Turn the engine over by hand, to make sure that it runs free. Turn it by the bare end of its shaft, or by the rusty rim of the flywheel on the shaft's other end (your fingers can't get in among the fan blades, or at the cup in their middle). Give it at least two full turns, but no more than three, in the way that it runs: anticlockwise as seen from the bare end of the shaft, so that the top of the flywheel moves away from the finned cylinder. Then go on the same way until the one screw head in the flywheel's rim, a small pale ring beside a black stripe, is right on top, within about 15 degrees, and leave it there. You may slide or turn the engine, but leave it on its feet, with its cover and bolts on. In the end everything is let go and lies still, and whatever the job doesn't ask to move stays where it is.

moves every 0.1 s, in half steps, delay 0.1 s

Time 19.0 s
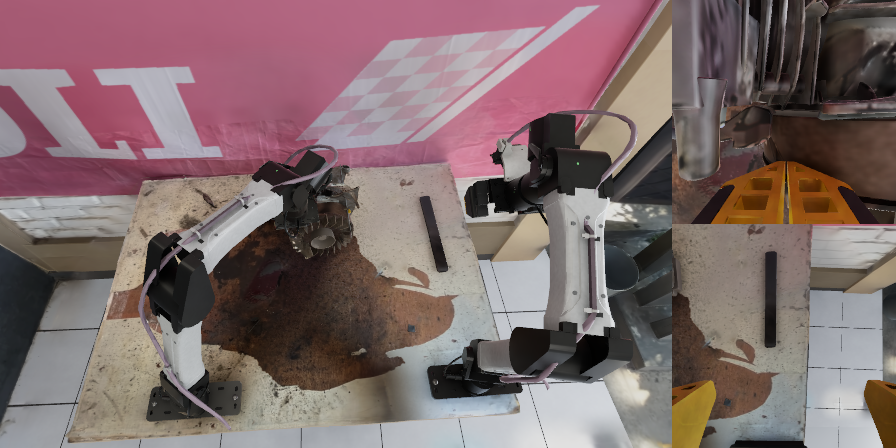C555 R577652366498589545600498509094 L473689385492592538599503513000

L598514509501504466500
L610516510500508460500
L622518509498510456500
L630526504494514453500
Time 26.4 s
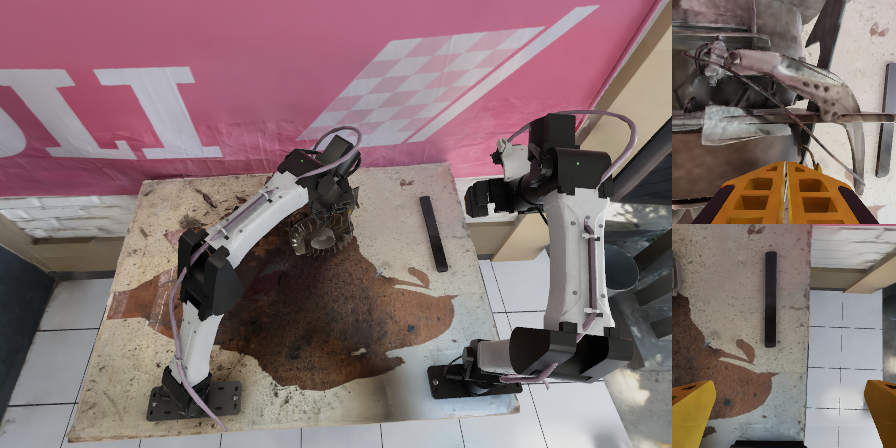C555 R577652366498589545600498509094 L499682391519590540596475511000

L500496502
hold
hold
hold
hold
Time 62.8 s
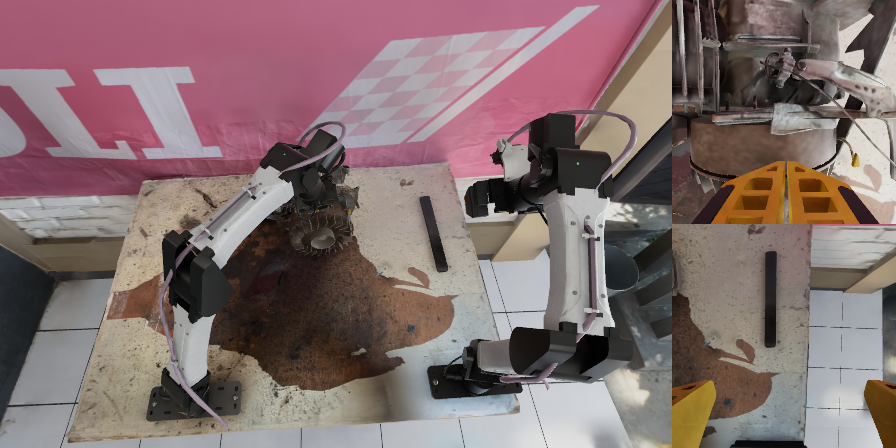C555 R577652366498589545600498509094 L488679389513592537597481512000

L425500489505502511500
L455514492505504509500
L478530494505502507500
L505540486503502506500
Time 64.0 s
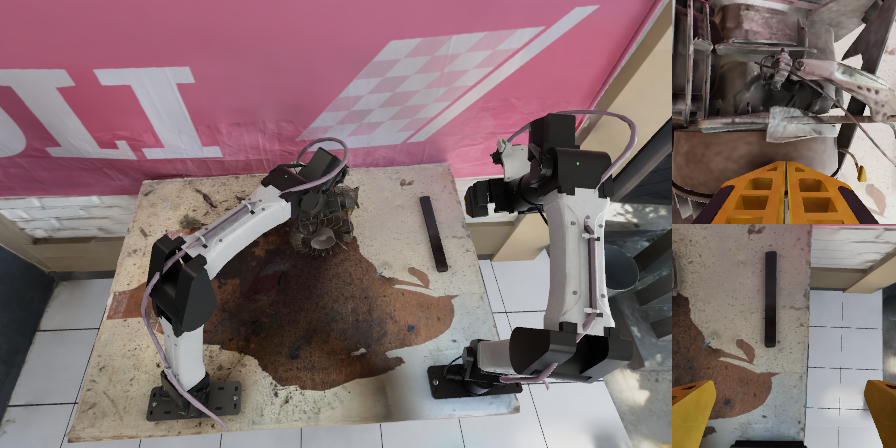C555 R577652366498589545600498509094 L491683390515585550596476511000

L530594485476506496500
L523566488476506500500
L515536493477504506500
L508496497479502508500
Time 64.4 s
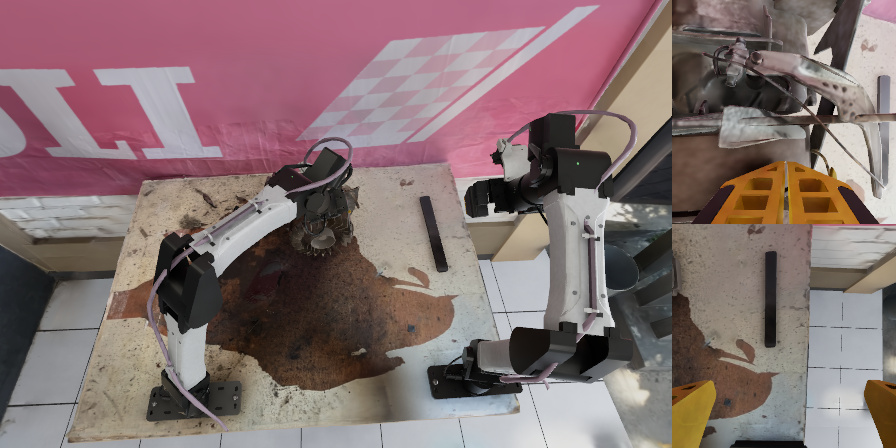C555 R577652366498589545600498509094 L497684391521586547595471510000

L508460501485500507500
L508462505
L509468511
L502488504
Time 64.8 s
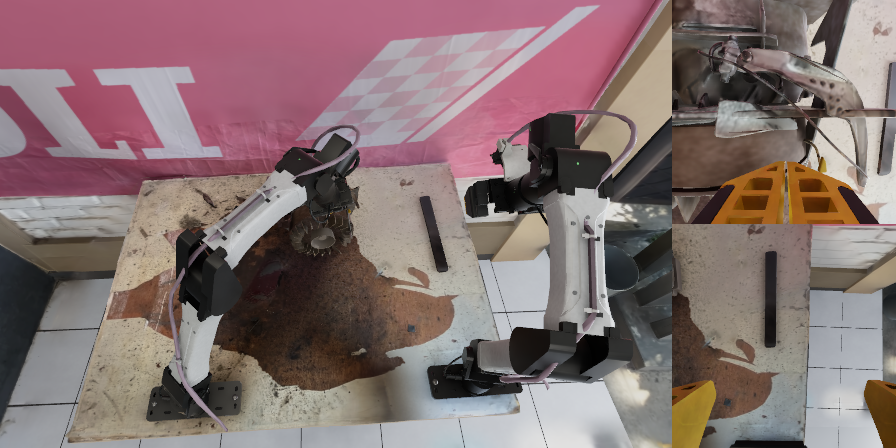C555 R577652366498589545600498509094 L498680390518590540596475511000

hold
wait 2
L472490497500500504500
L442480497499500508500
L420468492501500510500
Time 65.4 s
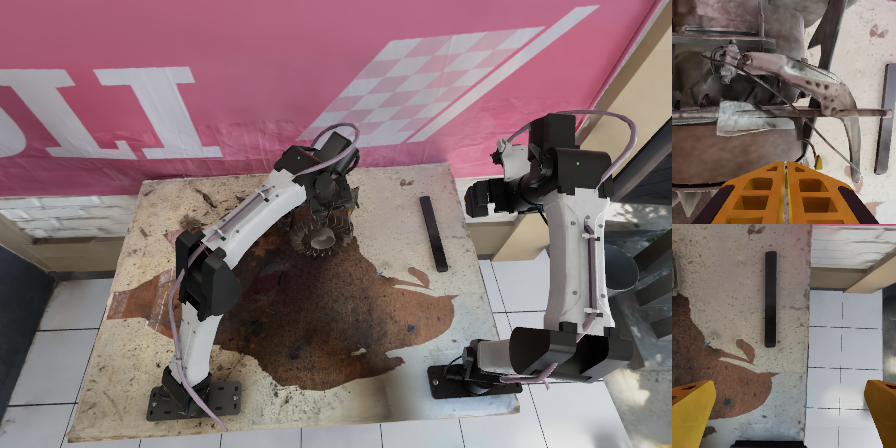C555 R577652366498589545600498509094 L497680390517590539596477512000

L428464495503502508500
L423470491505502509500
L417488484505504511500
L405506483505502513500
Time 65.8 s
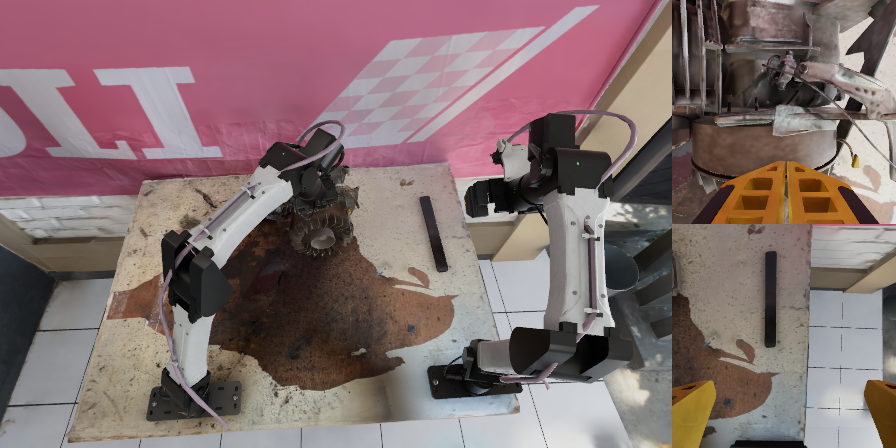C555 R577652366498589545600498509094 L488679389513592537597481513000

L425498489505502509500
L455510492505502509500
L480526494507504507500
L507540485506502505500
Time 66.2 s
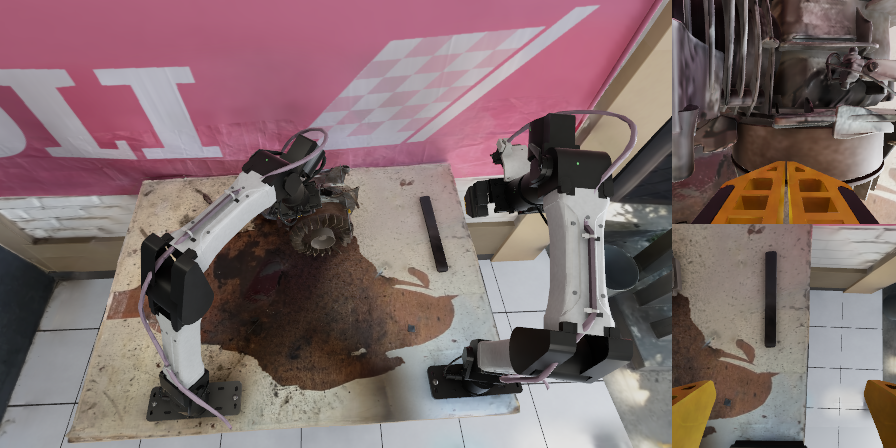C555 R577652366498589545600498509094 L479683388511592537598484512000

L528538477504500504500
L500500500500500500500
L500500500500500500500
L503502508
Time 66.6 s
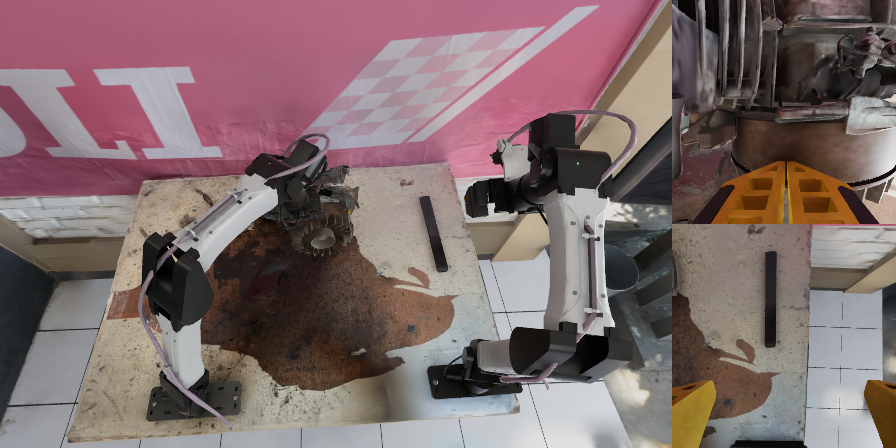C555 R577652366498589545600498509094 L479685387510593536598485512000

L497504506
L494504503
L494504503
L516522496506498503500
L538540485510498503500
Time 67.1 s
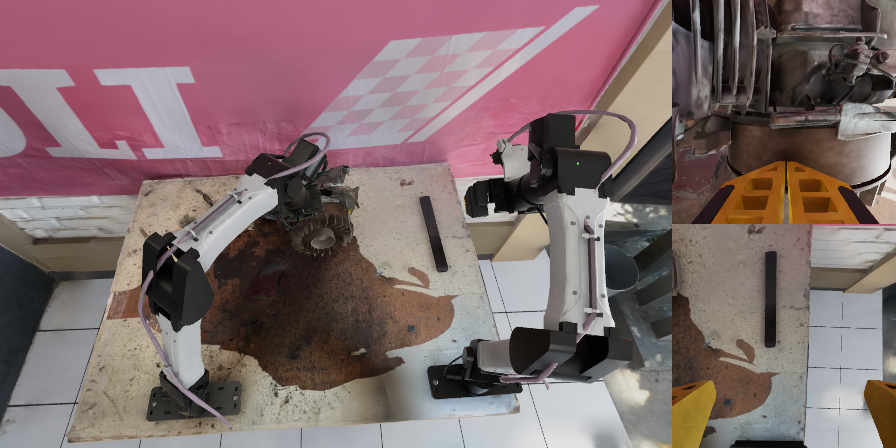C555 R577652366498589545600498509094 L481684389511592538598483512000

L551558475506500503500
L563578470496502500500
L553582471486504497500
L537586471480504500500
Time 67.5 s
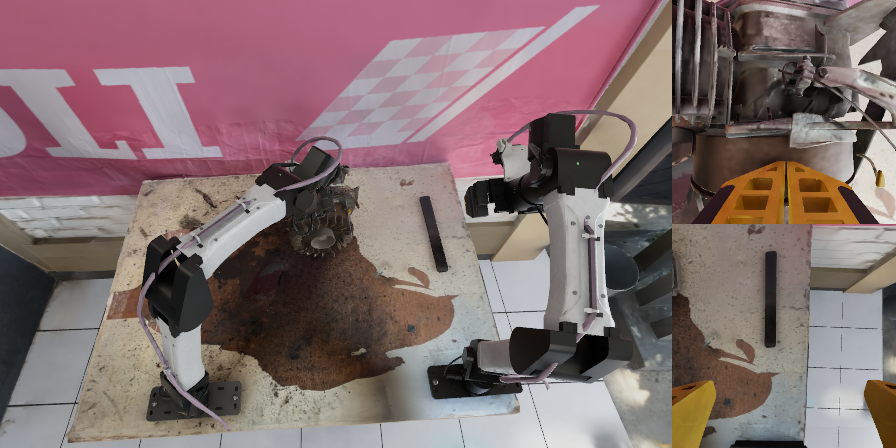C555 R577652366498589545600498509094 L489683391514585552597477511000

L527590472476504502500
L525592474474504502500
L522594476474506500500
L518596480474506500500
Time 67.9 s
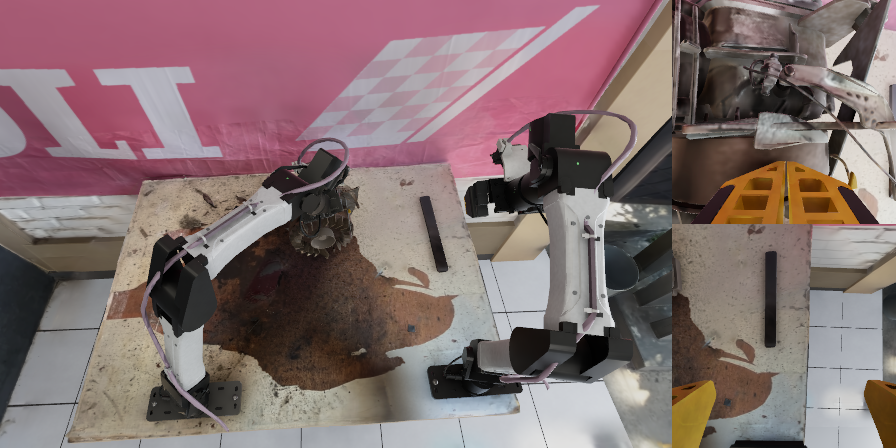C555 R577652366498589545600498509094 L493683391518583552595472511000

L516568483474506504500
L511540487475504510500
L511502493477504510500
L515466495483502508500
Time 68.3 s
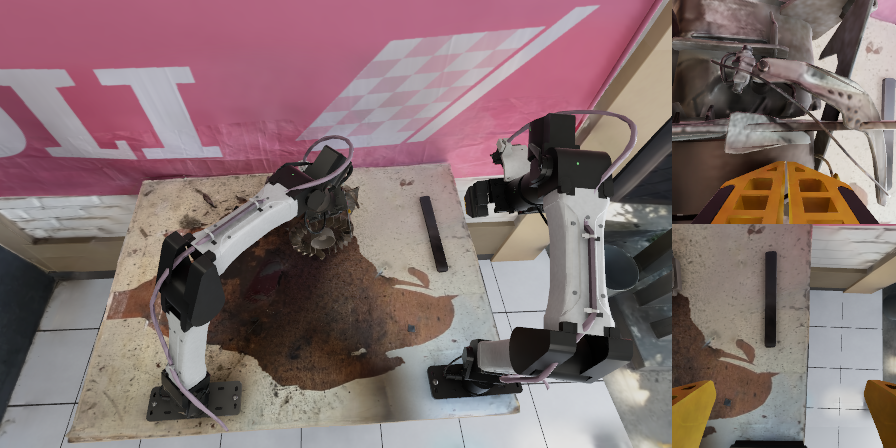C555 R577652366498589545600498509094 L496684391519586547596473511000

L484454495491502505500
L458450500502502504500
L432452494501502506500
L438448494504502504500
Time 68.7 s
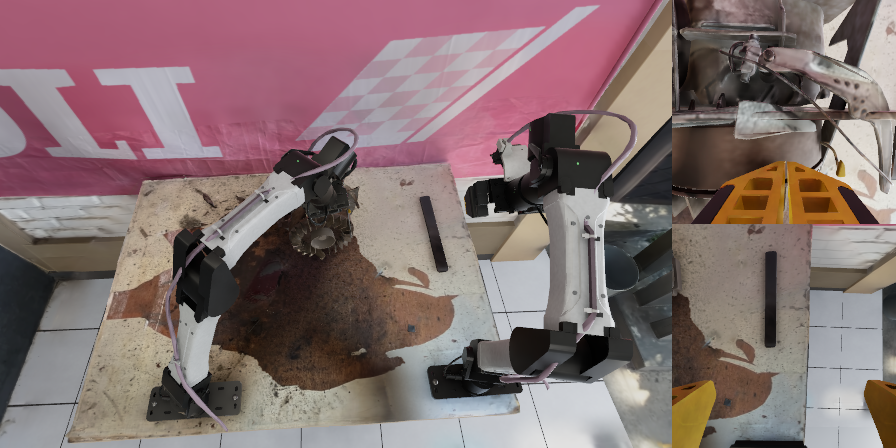C555 R577652366498589545600498509094 L494683390513591539597481513000

L429458489506502503500
L421482483505504507500
L410500479503504510500
L433496486503504508500
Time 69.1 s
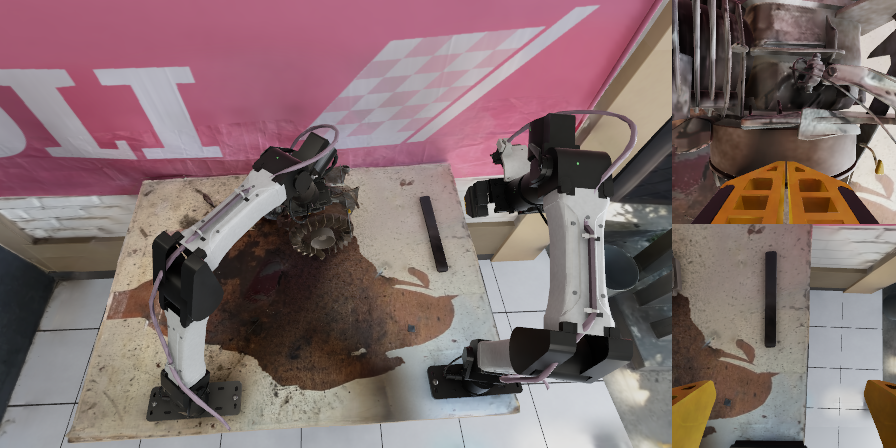C555 R577652366498589545600498509094 L481681389509592539598484514000

L461504488503504506500
L485512491506506503500
L499522488504504502500
L509520485
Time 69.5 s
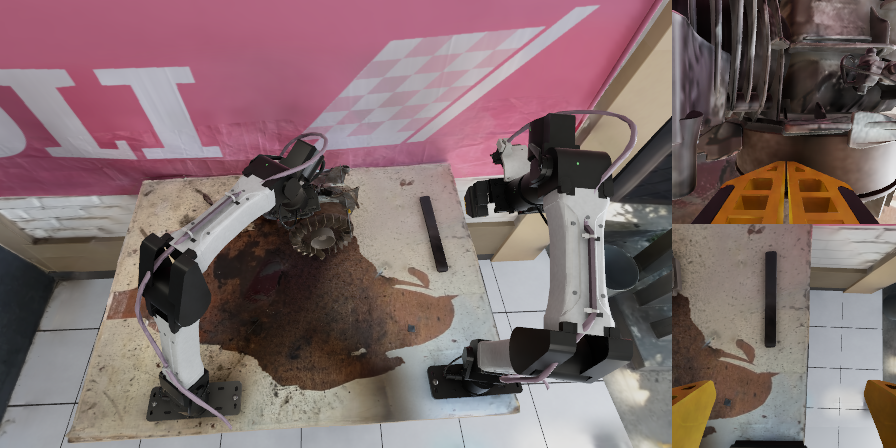C555 R577652366498589545600498509094 L478685388508592539598485513000

L526522482
L543534474
L563550472498502498500
L581568470493504491500
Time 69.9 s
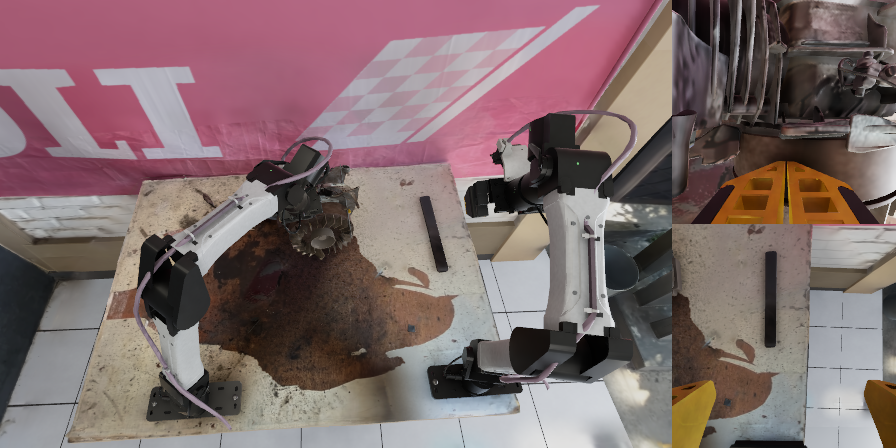C555 R577652366498589545600498509094 L479685389505589545598487514000

L575574471487506489500
L557580471479508492500
L541588472474508496500
L537592473472508495500
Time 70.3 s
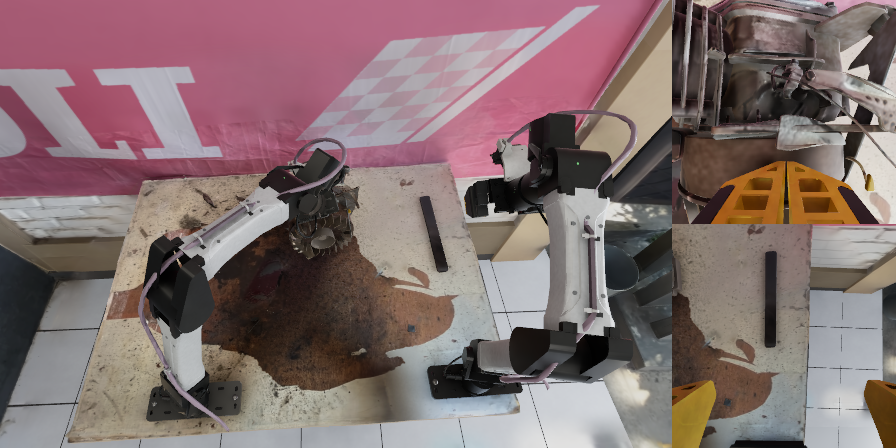C555 R577652366498589545600498509094 L489682391513584553597477512000

L534596475472508495500
L530598477472508497500
L522570482472508503500
L517540488473506508500
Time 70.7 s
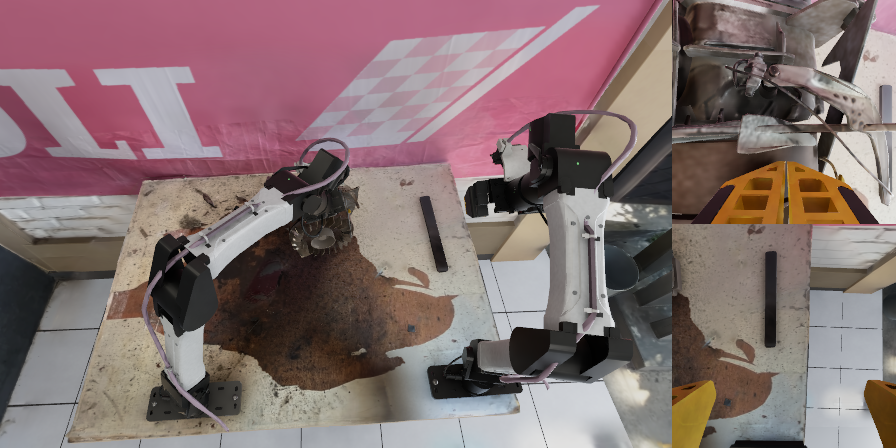C555 R577652366498589545600498509094 L495683392521583552595470510000

L513502491477504510500
L515466493483504508500
L484456495491502507500
L460450498500502504500
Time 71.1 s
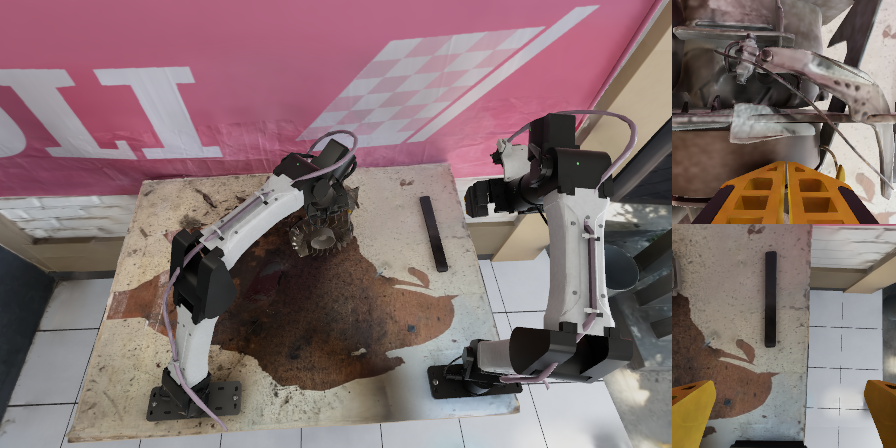C555 R577652366498589545600498509094 L495682390515590540597479513000

L434452494501502506500
L440450496504502502500
L430458491508502503500
L421482481505504507500
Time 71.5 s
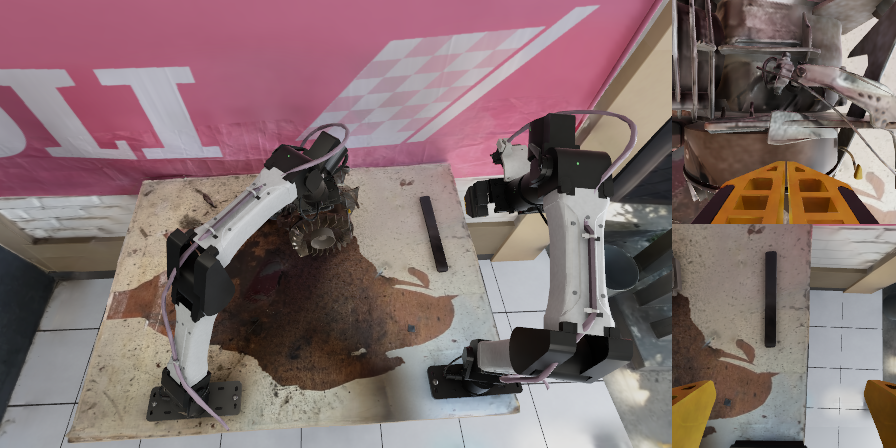C555 R577652366498589545600498509094 L488680390512591539597482514000

L412500478503504510500
L431498485503504508500
L459504490503504506500
L483512490506506505500
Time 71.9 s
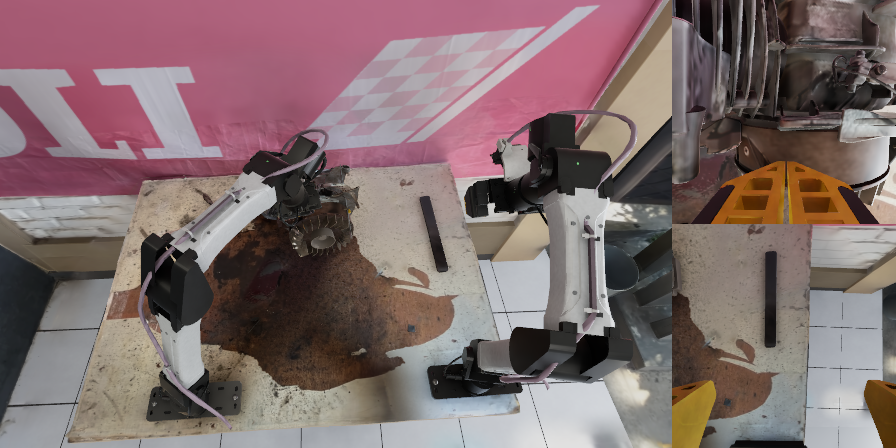C555 R577652366498589545600498509094 L478683388508592539598485513000

L499520488504504504500
L509520487
L524522482
L541534474500502500500
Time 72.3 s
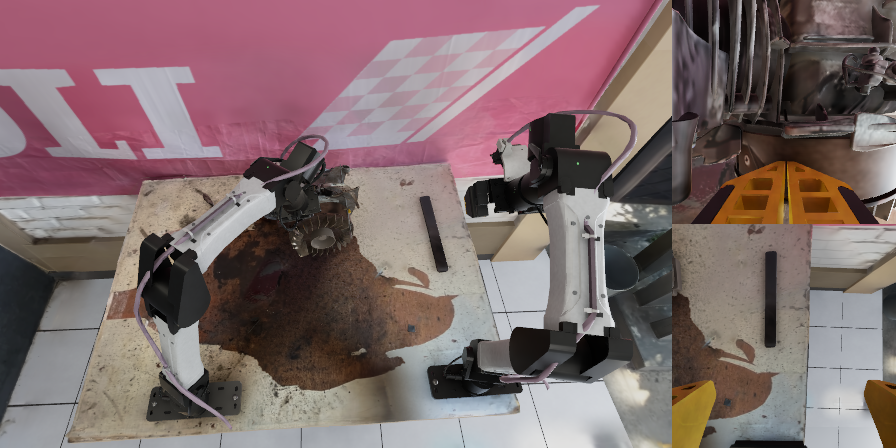C555 R577652366498589545600498509094 L478685389507591542598487513000

L561550472496502496500
L579568467493504491500
L575574469487506491500
L559580469481508492500
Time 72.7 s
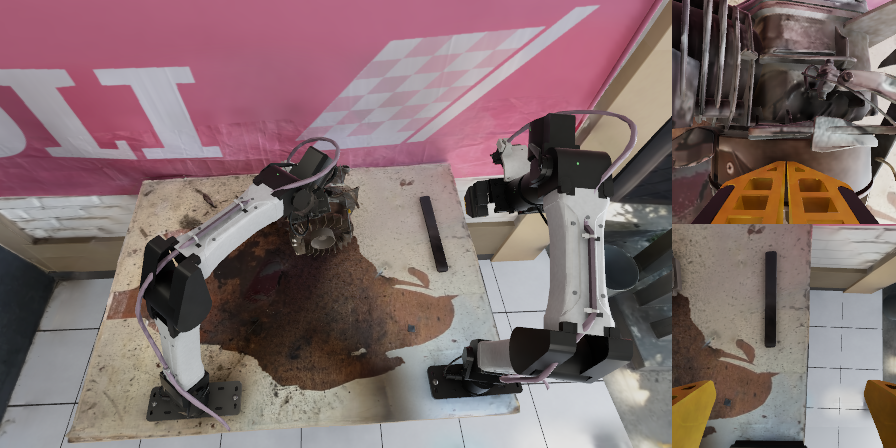C555 R577652366498589545600498509094 L485683390509586551597482513000

L545588472474508496500
L539592474472508495500
L534596475472508495500
L530598477472508497500
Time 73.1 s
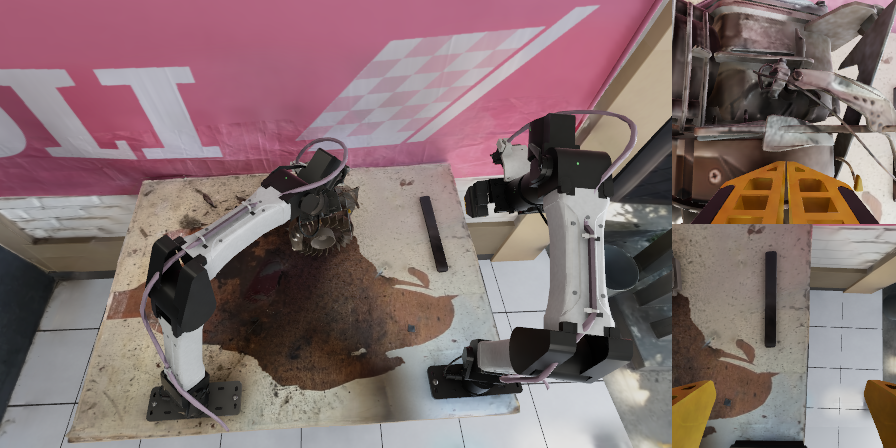C555 R577652366498589545600498509094 L493683392517583553596473511000

L522570482472508501500
L517540486473506508500
L513502489477504510500
L513466493483504508500
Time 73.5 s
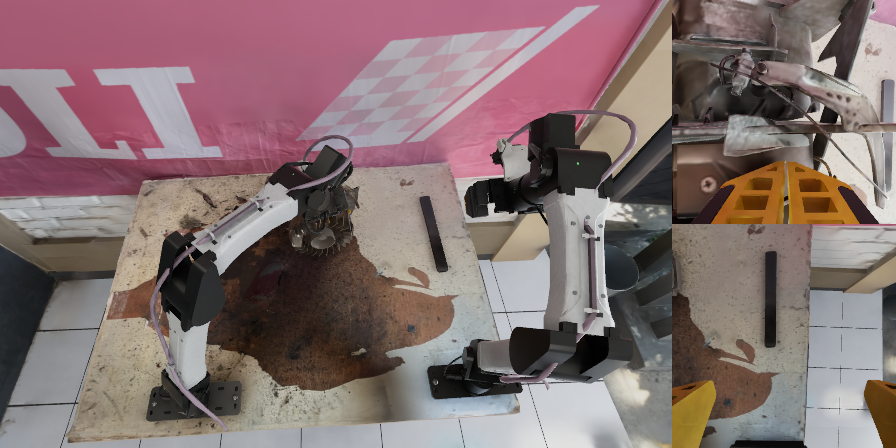C555 R577652366498589545600498509094 L496684391518587546596474512000

L512468497490502503500
L516472503
L510486499
L508494497
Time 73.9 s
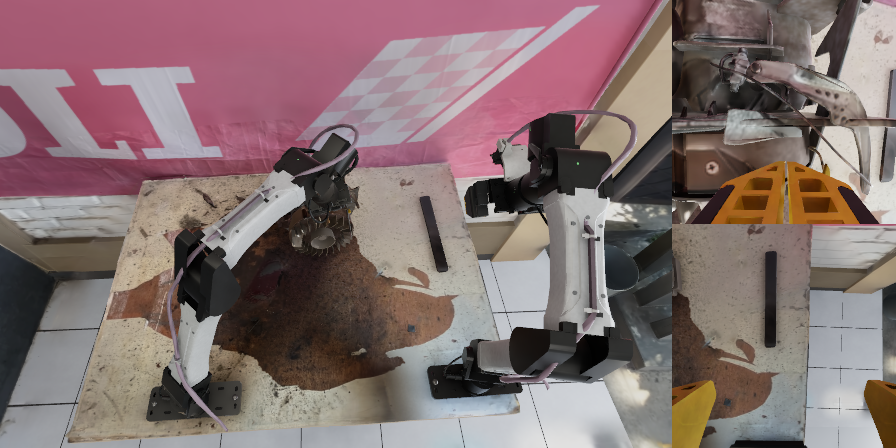C555 R577652366498589545600498509094 L497681391516590542596477513000

L507496495
L506496497
L506496497
L504496498
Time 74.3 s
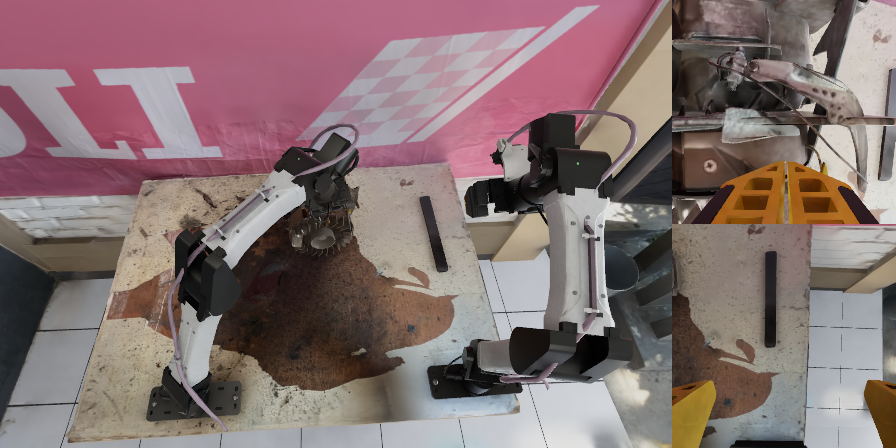C555 R577652366498589545600498509094 L497680391517590541596477512000

hold
hold
hold
L489476491502500502500
L480450482506500503500
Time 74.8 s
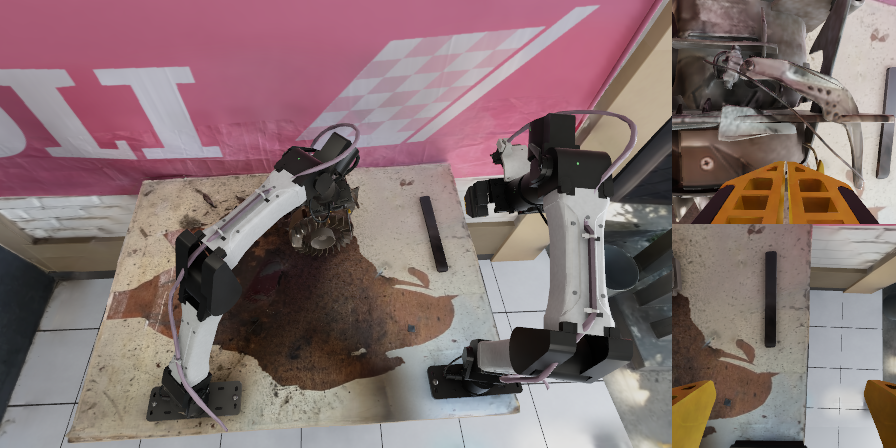C555 R577652366498589545600498509094 L497680390516590541597477512000

L472430475510500503520
L466412473514500501520
L459396470518498502540
L453390469522498500540
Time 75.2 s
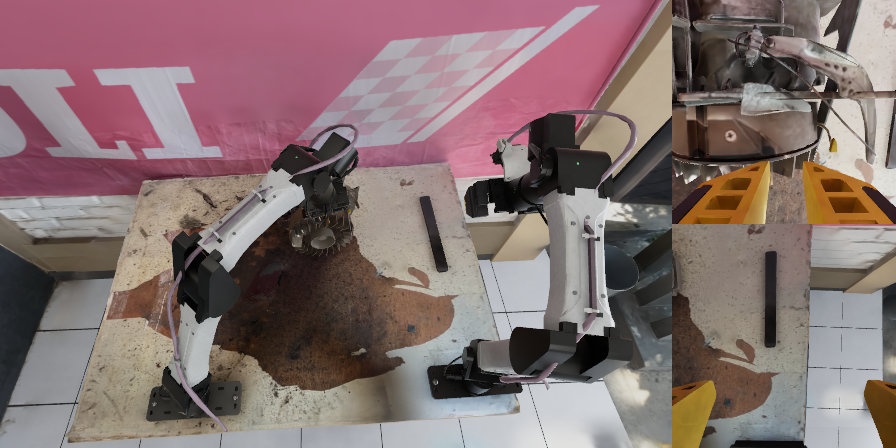C555 R577652366498589545600498509094 L494677386513592538597481512027

L449402465522498502540
L446418459520498504540
L453450467513498507527
L465474483507498507510
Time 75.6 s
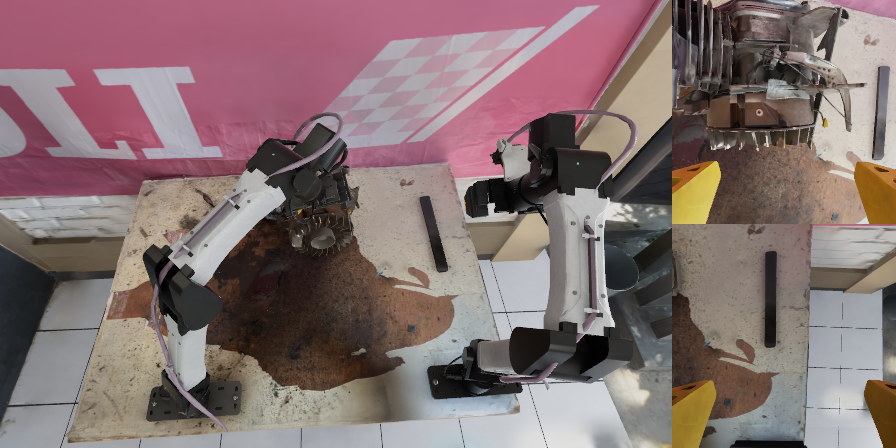C555 R577652366498589545600498509094 L489662380515588546597478511093

L476492494505498507500
L478496494503500506500
L480496494503500506500
L480490496505500507500
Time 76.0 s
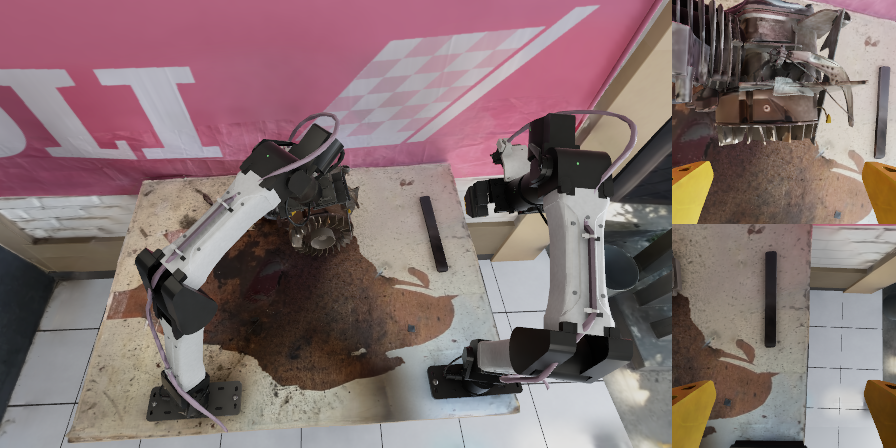C555 R577652366498589545600498509094 L488663379513588546597479511094

L484488497506500505500
L488488497
L492492499
L498496500
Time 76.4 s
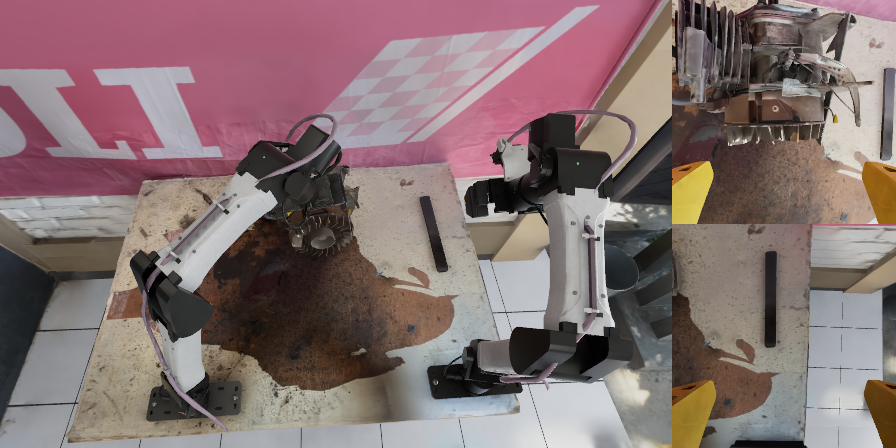C555 R577652366498589545600498509094 L486661379512587548598481511094

L500502502
hold
hold
hold
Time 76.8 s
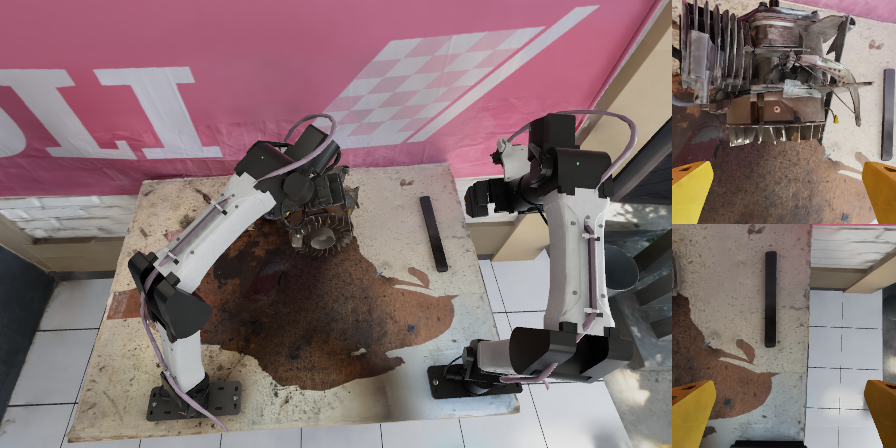C555 R577652366498589545600498509094 L486661379512587548598481510094

hold
hold
hold
hold
